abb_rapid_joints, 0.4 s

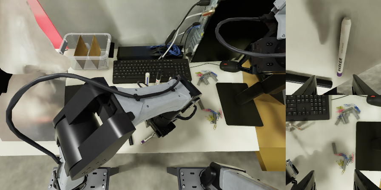R joints -12 77 98 -84 -6 -12, 276 -271 315, 46 1 -89, 2 -100 0, 44. L joints -57 122 90 -79 0 -4, 171 -34 52, -19 29 -94, -80 -59 -2, 41. Camera 53 5 572, 47 0 -88, 0 -100 0
T_ROB_R: MoveAbsJ [-11.7,77.3,97.5,-83.7,-5.9,-11.7], vmax, fine, tool0;
T_ROB_R: g_MoveTo 43.6;
T_ROB_L: MoveAbsJ [-57.0,121.6,90.1,-78.6,0.2,-3.7], vmax, fine, tool0;
T_ROB_L: g_MoveTo 40.8;

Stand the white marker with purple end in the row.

T_ROB_R: g_MoveTo 44.3;
T_ROB_L: MoveAbsJ [-57.5,122.7,92.0,-79.6,0.9,-2.4], vmax, fine, tool0;
T_ROB_L: g_MoveTo 41.5;
